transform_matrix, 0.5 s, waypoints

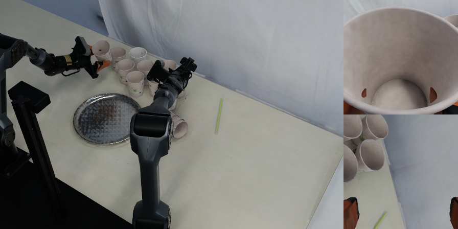R 480 -97 220, 82 30 -48, 55 -27 79, 91. L 493 259 135, 88 -38 -28, -45 -84 -30, 57. Camera -496 -666 1215, 59 36 -72, 53 -85 0
right matrix: -0.108 0.555 0.825 0.480 0.916 -0.268 0.300 -0.097 0.387 0.788 -0.479 0.220; gripper: 0.091
left matrix: 0.120 -0.451 0.884 0.493 -0.387 -0.842 -0.377 0.259 0.914 -0.297 -0.276 0.135; gripper: 0.057

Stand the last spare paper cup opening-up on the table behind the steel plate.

right matrix: 0.158 0.707 0.689 0.463 0.958 -0.280 0.067 -0.120 0.241 0.649 -0.721 0.161; gripper: 0.092
left matrix: 0.368 -0.181 0.912 0.498 -0.146 -0.980 -0.136 0.274 0.918 -0.083 -0.387 0.113; gripper: 0.046
